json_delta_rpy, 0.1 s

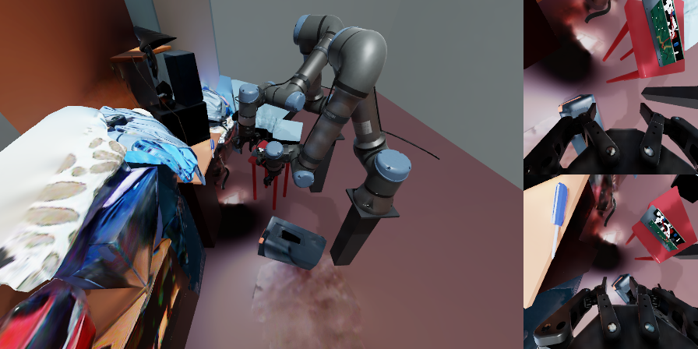R 544 16 632, 10 -16 -98, -93 -37 -4, 46. L 393 40 453, -8 -41 -91, -69 -63 35, 84. Camera 501 827 1183, -3 -75 -66, -100 5 0

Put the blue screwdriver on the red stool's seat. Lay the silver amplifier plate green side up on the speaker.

{"right": {"position": {"x": 4.6, "y": -2.4, "z": 2.5}, "rotation": {"roll": -0.2, "pitch": 0.0, "yaw": 0.0}}, "left": {"position": {"x": 0.0, "y": -5.5, "z": 2.3}, "rotation": {"roll": 0.4, "pitch": 0.1, "yaw": 0.6}}}
